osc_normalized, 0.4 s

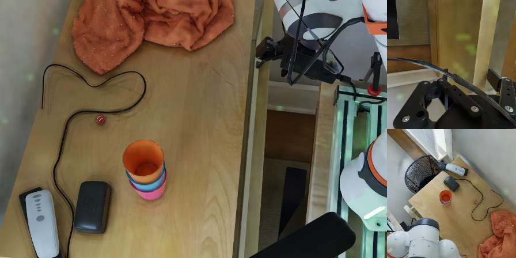R 243 -309 -57, 38 2 -93, 92 9 38, 72. Camera 298 394 967, 9 -43 -90, -98 -21 0

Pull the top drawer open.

[-0.132, -0.011, 0.009, -0.010, 0.123, -0.002, -0.62]
